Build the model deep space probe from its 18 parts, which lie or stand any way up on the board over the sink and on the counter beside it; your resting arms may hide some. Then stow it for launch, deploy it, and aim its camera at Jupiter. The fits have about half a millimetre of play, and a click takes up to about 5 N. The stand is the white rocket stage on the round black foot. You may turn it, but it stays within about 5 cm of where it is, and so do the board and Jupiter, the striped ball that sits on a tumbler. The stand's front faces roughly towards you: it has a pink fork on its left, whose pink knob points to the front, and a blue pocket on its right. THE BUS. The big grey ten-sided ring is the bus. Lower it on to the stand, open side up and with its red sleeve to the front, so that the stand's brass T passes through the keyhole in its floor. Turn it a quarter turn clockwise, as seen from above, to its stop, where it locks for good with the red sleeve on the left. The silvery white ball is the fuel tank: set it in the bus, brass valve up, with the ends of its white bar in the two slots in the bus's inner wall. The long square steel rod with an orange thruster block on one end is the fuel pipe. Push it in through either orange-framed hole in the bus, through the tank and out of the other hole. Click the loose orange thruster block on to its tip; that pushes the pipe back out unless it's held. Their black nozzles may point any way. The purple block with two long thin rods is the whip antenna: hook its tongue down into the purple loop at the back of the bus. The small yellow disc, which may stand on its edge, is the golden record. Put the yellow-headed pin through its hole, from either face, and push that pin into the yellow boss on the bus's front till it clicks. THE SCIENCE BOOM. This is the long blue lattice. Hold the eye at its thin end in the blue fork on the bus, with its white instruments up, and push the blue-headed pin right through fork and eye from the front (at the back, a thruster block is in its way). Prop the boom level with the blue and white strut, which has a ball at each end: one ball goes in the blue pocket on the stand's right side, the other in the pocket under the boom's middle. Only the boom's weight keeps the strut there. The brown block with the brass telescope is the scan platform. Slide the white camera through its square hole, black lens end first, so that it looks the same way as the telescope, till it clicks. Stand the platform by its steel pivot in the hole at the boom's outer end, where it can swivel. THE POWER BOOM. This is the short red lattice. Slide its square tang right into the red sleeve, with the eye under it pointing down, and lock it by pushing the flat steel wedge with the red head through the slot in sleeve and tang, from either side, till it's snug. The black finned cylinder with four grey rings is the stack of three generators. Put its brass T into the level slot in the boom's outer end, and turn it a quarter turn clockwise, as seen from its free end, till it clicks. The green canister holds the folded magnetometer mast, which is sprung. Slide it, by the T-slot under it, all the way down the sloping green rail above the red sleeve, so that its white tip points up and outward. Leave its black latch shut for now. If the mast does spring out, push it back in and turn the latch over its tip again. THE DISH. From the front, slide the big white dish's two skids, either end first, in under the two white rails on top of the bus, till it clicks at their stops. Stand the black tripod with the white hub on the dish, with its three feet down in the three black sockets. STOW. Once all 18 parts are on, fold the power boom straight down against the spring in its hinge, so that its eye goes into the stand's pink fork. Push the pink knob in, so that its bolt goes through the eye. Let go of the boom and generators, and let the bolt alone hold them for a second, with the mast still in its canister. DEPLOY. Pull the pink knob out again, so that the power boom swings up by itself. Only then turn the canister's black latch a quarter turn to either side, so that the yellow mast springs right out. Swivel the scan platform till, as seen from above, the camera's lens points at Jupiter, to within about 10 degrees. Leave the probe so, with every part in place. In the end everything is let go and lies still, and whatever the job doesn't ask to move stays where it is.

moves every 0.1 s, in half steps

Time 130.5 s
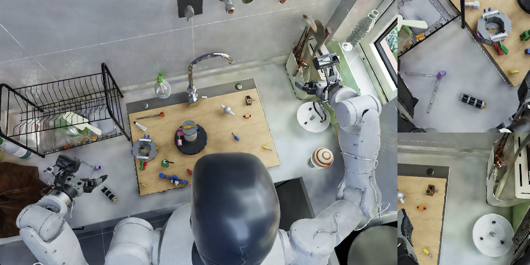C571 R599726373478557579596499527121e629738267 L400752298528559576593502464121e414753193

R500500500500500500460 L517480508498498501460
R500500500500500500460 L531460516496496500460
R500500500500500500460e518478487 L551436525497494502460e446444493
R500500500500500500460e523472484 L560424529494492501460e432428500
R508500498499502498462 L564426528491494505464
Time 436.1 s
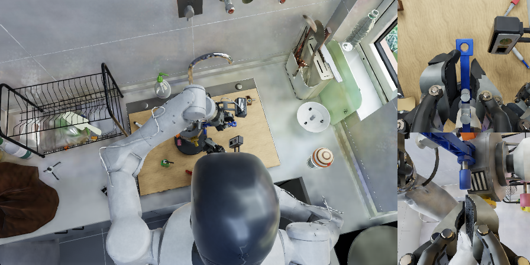C571 R501761328439466571450587498000e610770246 L526764342552585503501503400010e433731299

hold
hold
R501498509
R501500516500498500500
R501500521
R502500518
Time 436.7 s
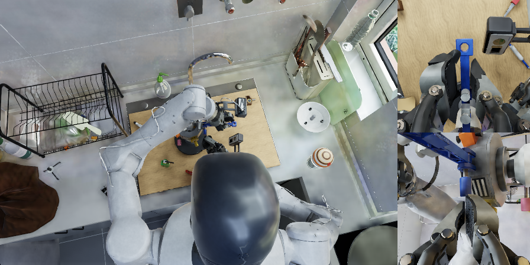C571 R501761330438466570450586498000e610770247 L526764342552585503501503400010e433731299

R499500514
R501502516
R501500513
R501500513
R502500515
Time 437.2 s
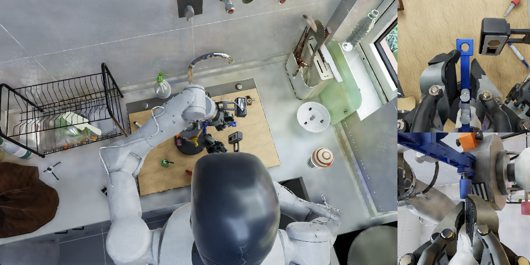C571 R501760331437465570450586498000e609770248 L526764342552585503501503400010e433731299

R504500514
R504502514
R504502514
R506502513
R505502511
R505502511
R506502513
R506502513
R505502511
R505502511
R506502513
R506502513
R505502511
R504502514499500498500
R503500517
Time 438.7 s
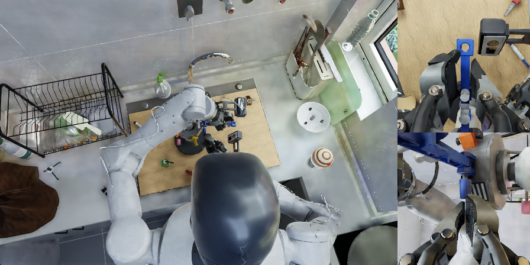C571 R500760332437465569450586498000e609770249 L526764342552586503501503400010e433731299

R504500518
R505502520
R506502517
R506502517 L503500498
R508504516 L503500498
R508504516 L503500498
R508504516 L503500498
R508504516 L503500498
R508504516 L503500498
R508504516 L503498498
R508504516 L503498498
R508504516 L505500497
R508504516 L505500497
R508504516 L502498496
R508504516 L502498496
R506502517496504500500 L503498498
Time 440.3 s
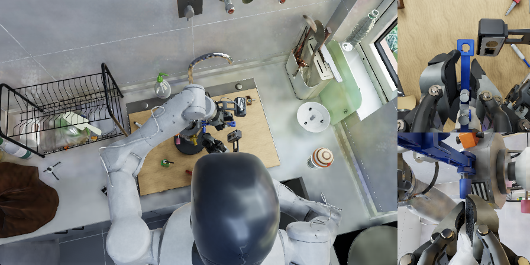C571 R500760332436465568450586497000e609770249 L526764342551586504501503400011e433731299

R504500518494504499500 L503498498
R505500520494504499500 L505498497
R506502522 L504498495500502500509
R507504519 L504498495
R509504518 L505498497
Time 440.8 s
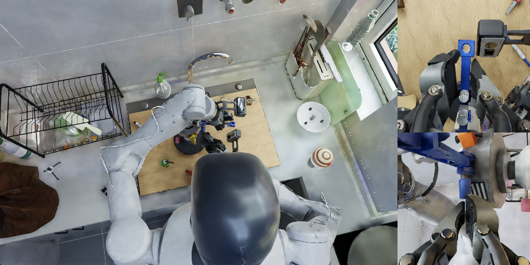C571 R500759333436466569450586496000e609770250 L526764343551586504501504400011e433731299

R509504518 L507498496
R509504518 L504498495
R509504518 L504498495
R509504518 L504498495
R509504518 L504498495
R511504517 L504498495
R511504517 L504498495
R511504517 L504498495
R511504517 L504498495
R511504517 L504498495
R511504517 L504498495
R508502516497506499500 L504498495
R507500515497508499500 L504498495
R506502517497506499500 L504498495
R507502519 L504498495
R508502521 L504498495
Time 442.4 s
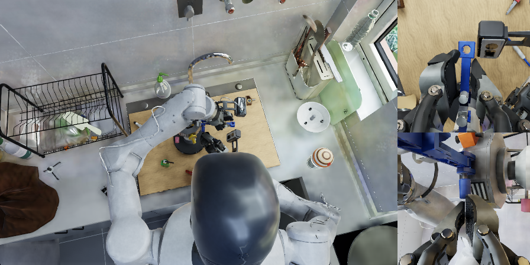C571 R499759333437466570449586496000e608771250 L526764343551586504501504400011e433731299

R508504521 L504498495
R508504521 L504498495
R510504520 L504498495
R510504520497506499500 L504498495
R510504520497506499500 L504498495
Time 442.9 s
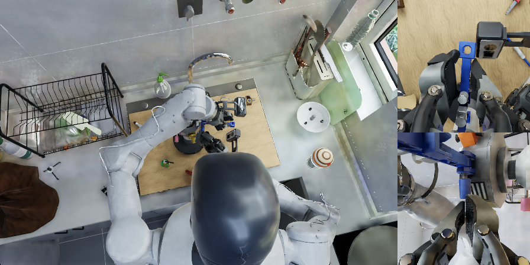C571 R499759333437466570449586496000e608771250 L526764343551586504501504400012e433731299

R509506518 L504498495
R511506517 L504498495
R511506517 L504498495
R511506517 L504498495
R511506517 L504498495
R511506517 L504498495
R511506517 L504498495
R511506517 L504498495
R511506517 L504498495
R510506513 L504498495
R511506510 L504498495
R510504505 L504498495
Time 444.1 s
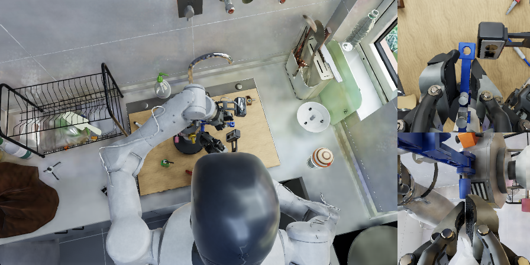C571 R499759333437466570449586496000e608771250 L526764342551586504501504400012e433731299

R509504504 L504498495
R508502502 L504498495
R508500502 L503498498
R507500503
R506498506
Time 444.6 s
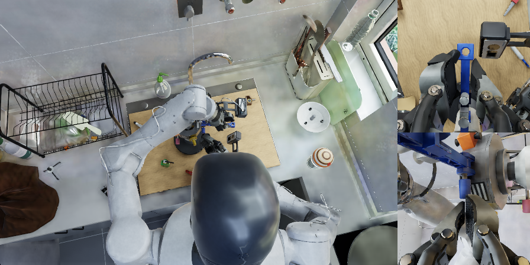C571 R500760332438467571450586495000e609771248 L526764342551586503500503400011e433731299

R506498506
R506498506
R505498509
R505498509
R504496507
R504496507
R505498509
R505498509
R504498507
R504498507
R505496509
R505496504 L499498503501496497500
R506498501 L499496506501494494500
R504498500 L498498504502496496500
R503496501 L497500507501494497500
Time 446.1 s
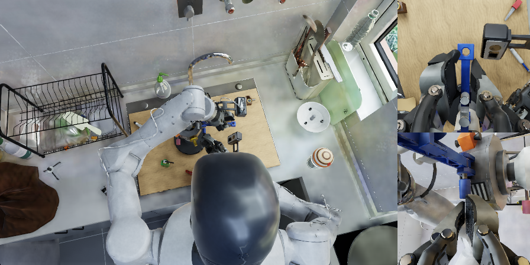C571 R500760332438468572450586496000e609771248 L527763342554584505503504400011e432732298

R501494502 L495500508502492496500
R501494502 L497500507502494496500
R501496502 L497502502
R501496502 L497504502
R501496502 L495504503
L496504505
L496504505
L495504503
L495504503
L498504504
L498504504
L497504502
L497504502
L495504503
L495504503
R502502503502498499500 L498504504
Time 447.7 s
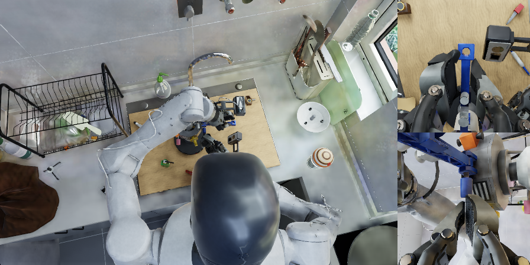C571 R500760332438467572450586496000e609771248 L527762343556583507506505400011e431732297

R503504505504496500500 L498502504
R505504504 L496502505
R503506505502498499500 L496502505499498498500
R504506507 L497500502
R504506507 L497502502
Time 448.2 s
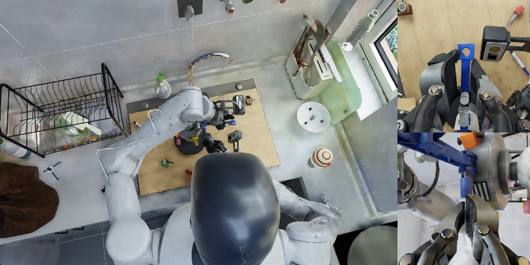C571 R500760332436466569450586497000e609770249 L527762343557582507506505400011e431732297

R504506507 L497504502500498500500
R505506509 L497506502
R504506510 L497506502499498503500
R504506510 L496508500500496504500
R505506511 L496508500
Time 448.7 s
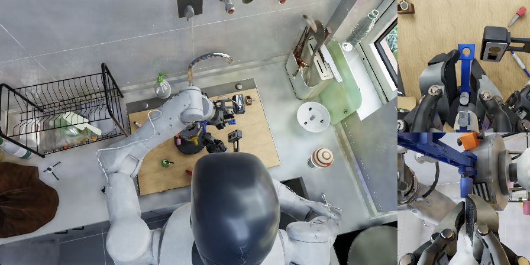C571 R501760332436465569450586497000e609770249 L527762344557582509508505400011e431733297

R504506510 L497508499
R505506511 L497508499
R504504510 L497508499
R501506506 L496506500
R501506506 L496506500
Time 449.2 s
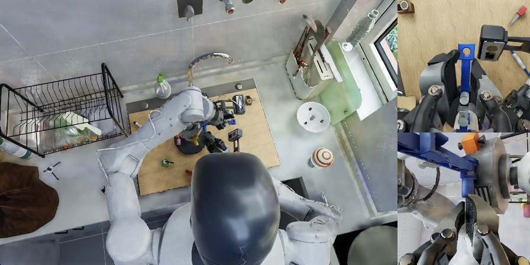C571 R501760333436465569450586497000e609770250 L527762344556582509508505400011e431733297

R501506506 L497506499
R503506505 L497506499
R503506505 L497506499
R503506505 L497506499
R503506505 L497506499
R503506505 L497506499
R503506505 L497506499
R503506505 L497504499
R503506505 L497504499
R503506505 L497504499
R503506505 L497504499
R503506505 L497504499
R503506505
R503506505
R503506505
R503506505
R503506505
R506508491 L498498504496502498490
R511508479 L499494506491504494490
R521516469 L498484508495502484491
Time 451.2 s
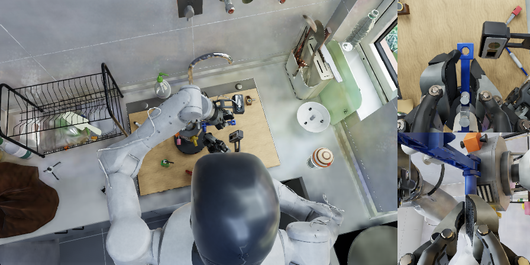C571 R502760331437465569449586498000e610770248 L527762343559581505506501400010e430733297

R528524462 L496476509500500477491
R519524474 L494472506501498471492
R506516487 L491468505502498468492
R499508494 L490468504503498467492
R499508494 L489470505502498468492e480540468
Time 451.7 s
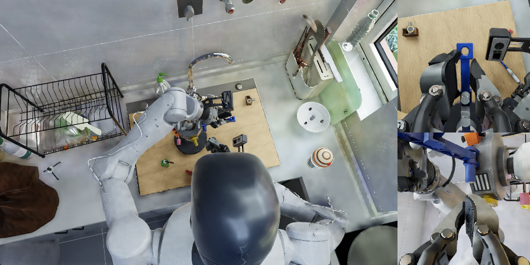C571 R506761328437465570450586498000e614768245 L526757344576565505506501400010e424738292

R499510494 L491482505500500481492e493528481
R499510494 L497492507500498493492
R499510494 L497496507
R499510494 L497496507
R499510494 L499496506
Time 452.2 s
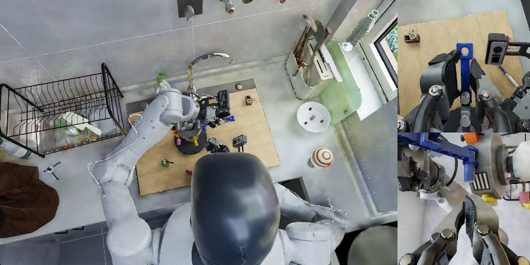C571 R505762328437466569450586497000e614768245 L526755344581559505506500400010e423742289

R499506498 L499496506
R500504500 L499496506
L499496506
L499496506
L498496504
L498496504
L499498503
L499498503
L499496503
L499496503
L498498501
L498498501
L499498503
L499498503
R504504495494498490524 L499496503
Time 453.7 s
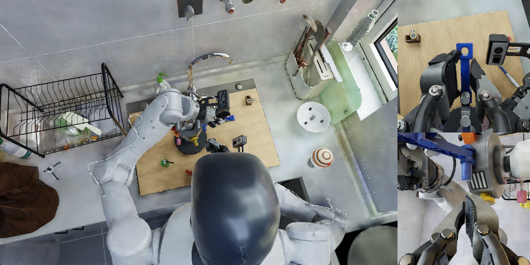C571 R505763327436468570451587495003e615767245 L526755344581559505506500400010e423742289

R511510491486494481524 L499498503
R520506487478490471518 L499498503
R527508486472488466500 L498498501
R530502484472488463500 L498498501
R527504483472488463500 L499498503
